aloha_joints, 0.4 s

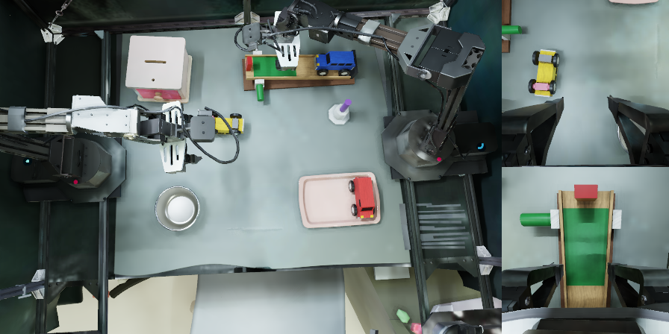R joints -37 20 -2 5 66 -38, 254 -88 95, -1 12 -99, 100 0 -1, 51. L joints -2 -21 31 1 55 -3, -3 140 192, -1 -42 -91, -100 0 1, 51. Camera -213 25 1029, 18 -1 -98, -6 -100 0
[-0.038, -0.364, 0.538, 0.025, 0.952, -0.060, 0.87, -0.639, 0.353, -0.029, 0.094, 1.152, -0.655, 0.87]

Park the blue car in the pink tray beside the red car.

[-0.038, -0.364, 0.538, 0.025, 0.952, -0.060, 0.88, -0.684, 0.222, 0.005, 0.096, 1.248, -0.704, 0.87]
